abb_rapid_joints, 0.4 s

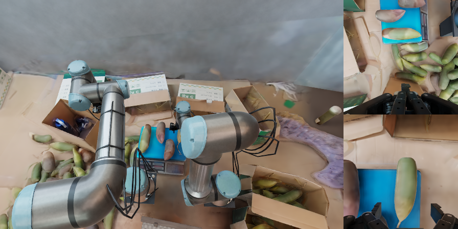R joints 102 -77 137 -150 -90 -167, 356 -3 180, 0 0 -100, -3 -100 0, 88. L joints 102 -105 115 -99 -90 -72, 340 417 452, 0 0 -100, -99 11 0, 1. Camera -160 30 1272, 51 3 -86, 4 -100 -1
T_ROB_R: MoveAbsJ [101.5,-77.2,137.3,-150.2,-90.1,-166.7], vmax, fine, tool0;
T_ROB_R: g_MoveTo 87.5;
T_ROB_L: MoveAbsJ [101.7,-105.3,114.6,-99.1,-90.2,-72.1], vmax, fine, tool0;
T_ROB_L: g_MoveTo 0.6;

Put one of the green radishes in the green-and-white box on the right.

T_ROB_R: MoveAbsJ [101.1,-73.0,138.2,-155.4,-89.6,-167.6], vmax, fine, tool0;
T_ROB_R: g_MoveTo 72.2;
T_ROB_L: g_MoveTo 0.2;
